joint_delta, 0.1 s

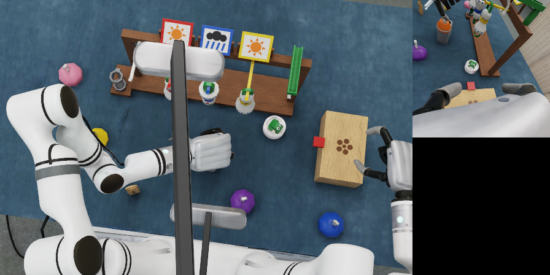R joints -6 -61 12 -111 -92 76 2, 308 -325 238, 43 70 -57, 89 -25 38, 61, tips -4 83 137, -14 134 153, -14 79 81, -30 80 71, -46 83 61. L joints -79 -77 13 -121 58 58 77, 288 22 138, 17 4 -98, 20 -98 0, 42, tips 1 86 130, 20 124 149, 18 80 81, 34 81 71, 54 79 71. Camera -4 -1 1354, 26 3 -97, 11 -99 0

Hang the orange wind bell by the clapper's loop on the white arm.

R500500500500500500500497t500500500i500501500 L508484503517508501500497
